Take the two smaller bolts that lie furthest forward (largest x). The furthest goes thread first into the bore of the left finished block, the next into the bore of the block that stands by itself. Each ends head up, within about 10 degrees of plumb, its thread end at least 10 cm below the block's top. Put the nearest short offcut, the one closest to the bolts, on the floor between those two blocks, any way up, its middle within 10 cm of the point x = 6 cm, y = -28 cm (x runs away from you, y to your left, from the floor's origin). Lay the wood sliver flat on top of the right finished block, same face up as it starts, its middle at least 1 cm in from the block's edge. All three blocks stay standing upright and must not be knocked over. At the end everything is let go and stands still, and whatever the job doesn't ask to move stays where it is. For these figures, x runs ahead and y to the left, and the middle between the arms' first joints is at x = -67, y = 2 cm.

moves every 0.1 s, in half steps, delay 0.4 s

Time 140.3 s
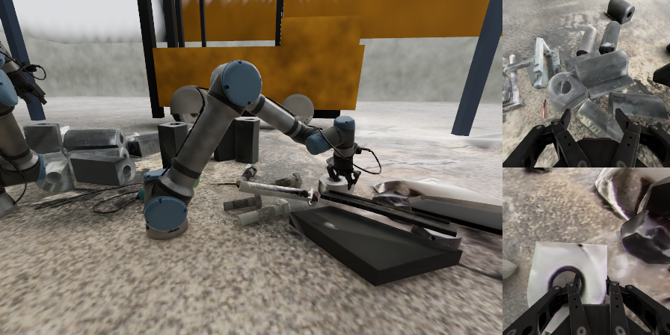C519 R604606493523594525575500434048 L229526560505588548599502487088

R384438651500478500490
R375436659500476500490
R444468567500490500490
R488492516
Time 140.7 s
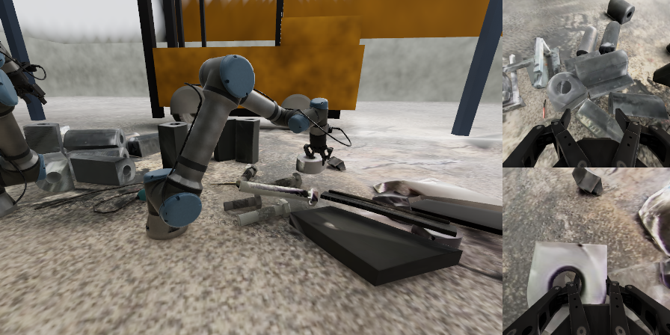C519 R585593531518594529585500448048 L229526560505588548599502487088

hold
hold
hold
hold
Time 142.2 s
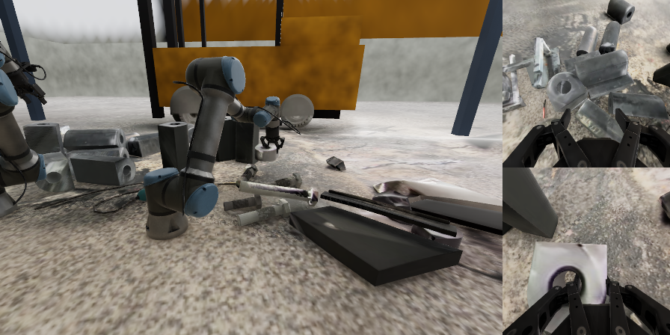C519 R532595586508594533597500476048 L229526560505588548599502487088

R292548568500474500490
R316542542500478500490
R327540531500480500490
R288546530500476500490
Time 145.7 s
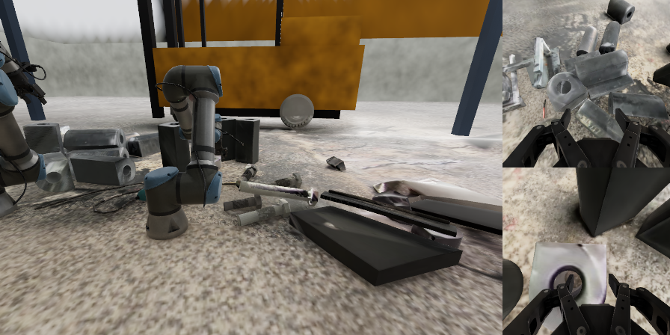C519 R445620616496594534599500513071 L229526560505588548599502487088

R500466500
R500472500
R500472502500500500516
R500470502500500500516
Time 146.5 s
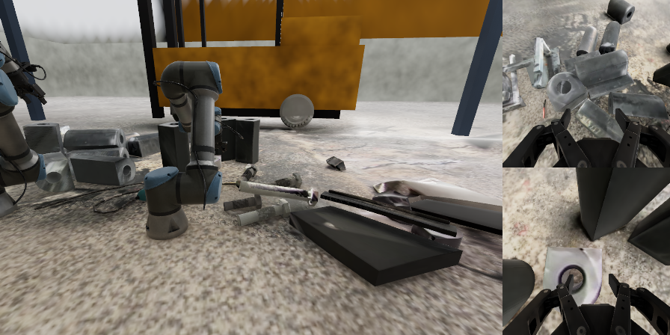C519 R445610616496594533599500513078 L229526560505588548599502487088

R500474500
R500464500
R500466500
R500476500
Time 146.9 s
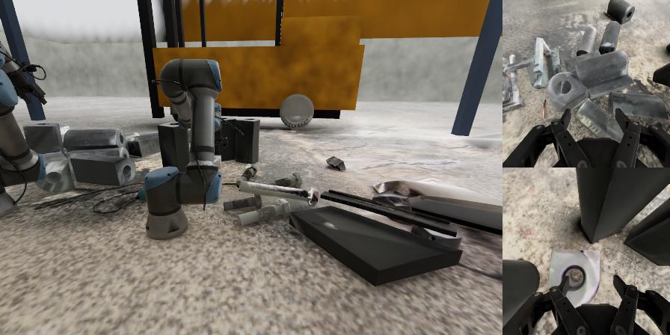C519 R445605616496594534599499513087 L229526560505588548599502487088

R500488500
hold
hold
hold
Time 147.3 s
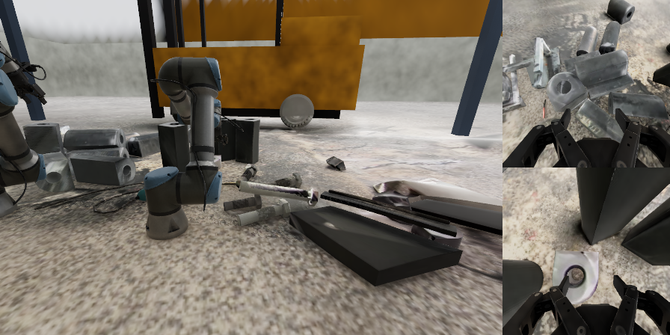C519 R445599616496594534599499513087 L229526560505588548599502487088

R539502476494506501500
R632512411478524501500
R733522319462546502500
R678518351470538501500
R674514318468540503500
R654512302466540505500
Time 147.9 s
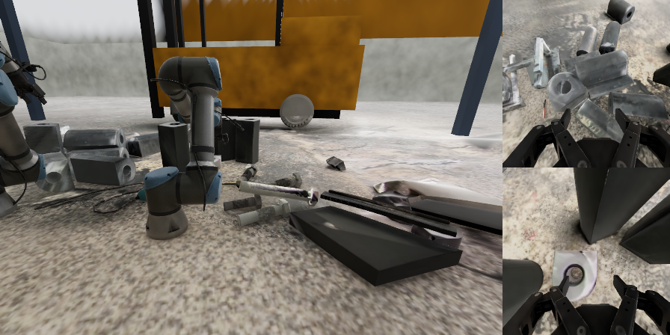C519 R449599614497595532600500510087 L229526560505588548599502487088

R633508328470536505500
R563504399482520503500
R521502462494508501500
R516502471496506501500
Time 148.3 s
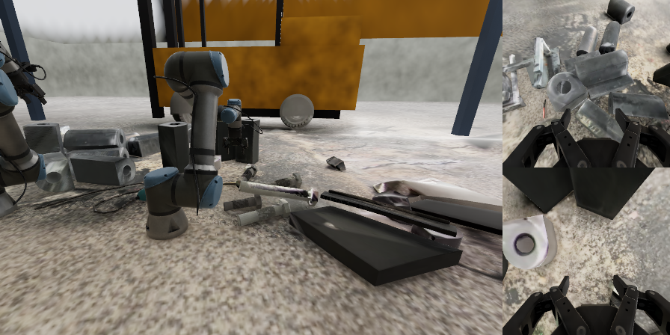C519 R483601583501599511599501484087 L229526560505588548599502487088

hold
hold
hold
hold
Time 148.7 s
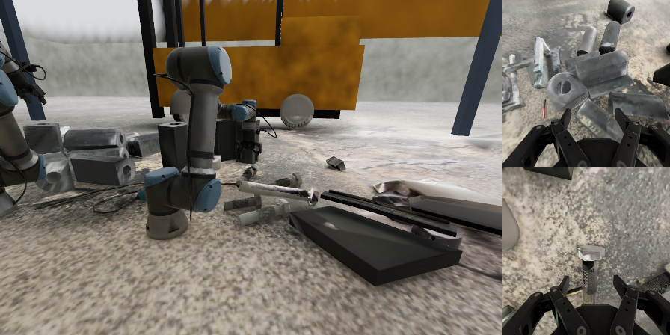C519 R497602564500600500596500471087 L229526560505588548599502487088

R502514502
R505526503
R507534505500502500500
R509534503500504500500
R509534503
R506536501500504500500
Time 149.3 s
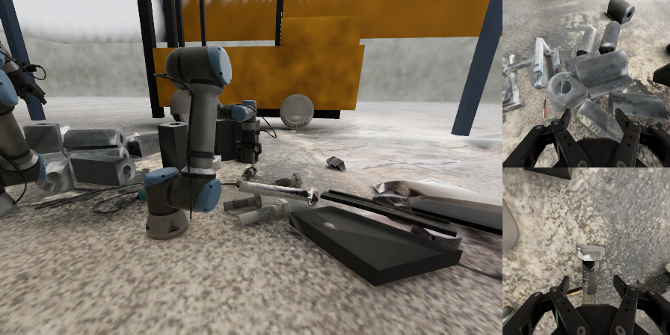C519 R497603564500600500596500471087 L229526560505588548599502487088

R507536503498504500500
R506528501
R504526501
R502528500
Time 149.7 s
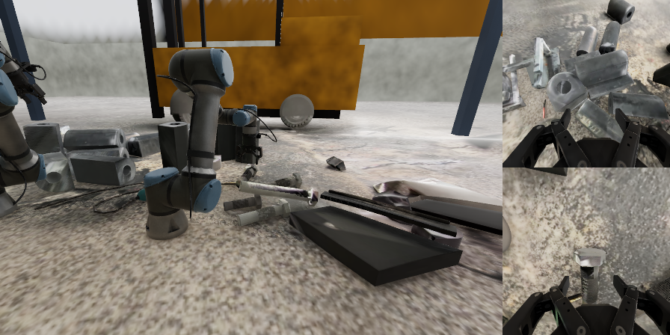C519 R499609565500600500595500469087 L229526560505588548599502487088

R500536498
R500536498
R500536498
R500536498
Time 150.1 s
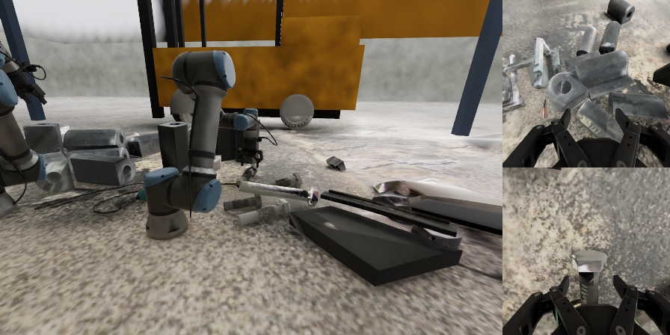C519 R499614566500600500595499467087 L229526560505588548599502487088

R500528498
R500522498
R500520498
R500514498500500502460
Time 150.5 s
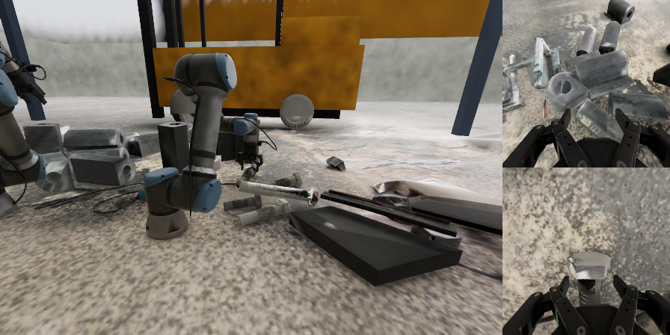C519 R499620566500600500595499467087 L229526560505588548599502487088

R500508498500500502460
R500502498500500500460
R500502498500500500460
R500502498500500500460
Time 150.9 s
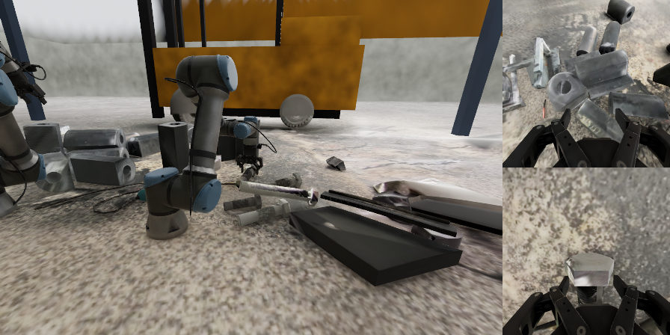C519 R499624566500600500595500467086 L229526560505588548599502487088

R500502498500500500460
R500502498500500500460
R500502498500500500460
R500502498500500500460
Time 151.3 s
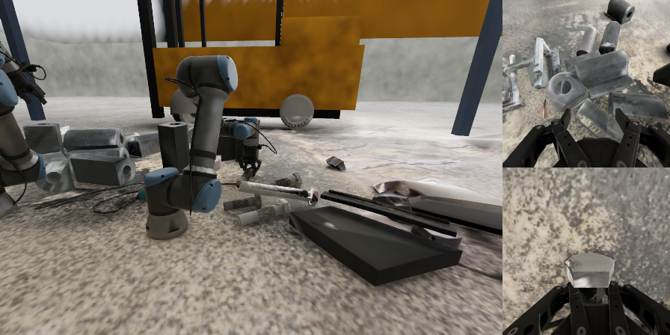C519 R499624566500600500595500467043 L229526560505588548599502487088

hold
hold
hold
hold
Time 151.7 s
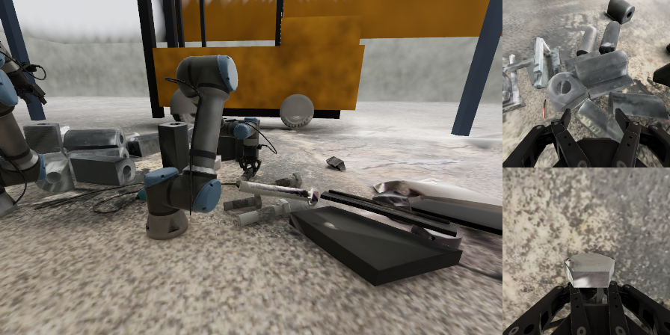C519 R499624566500600500595500467042 L229526560505588548599502487088

R500498498502500500490
R500496498
R500492498506500499490
R500488498508500497490
R500482500512500496490
R500480500514500496490
R500474500517500495490
R500468498521500493490
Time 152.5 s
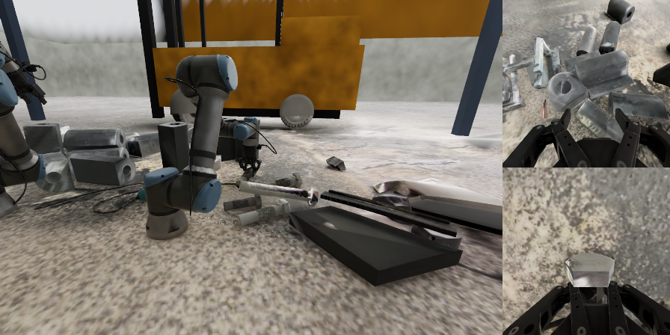C519 R499624565501600502595500467042 L229526560505588548599502487088

R499464496523500492490
R499464494525500492490
R497464494525500492490
R497468494521500493490
